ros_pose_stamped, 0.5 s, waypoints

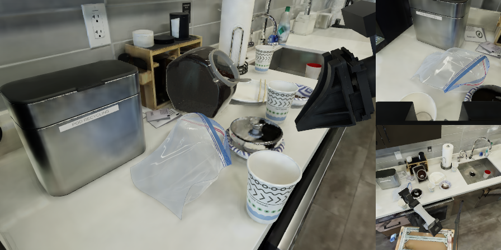R 212 237 177, 58 65 -49, 74 -67 0, 15. Camera 1 567 384, 75 -39 -53, -46 -89 1
pose: {position: {x: 0.2116, y: 0.2366, z: 0.1768}, orientation: {x: -0.790, y: -0.349, z: -0.460, w: 0.206}}
gripper: {position: 0.0146}

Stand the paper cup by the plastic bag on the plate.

pose: {position: {x: 0.2065, y: 0.2331, z: 0.1732}, orientation: {x: -0.788, y: -0.355, z: -0.457, w: 0.209}}
gripper: {position: 0.0144}
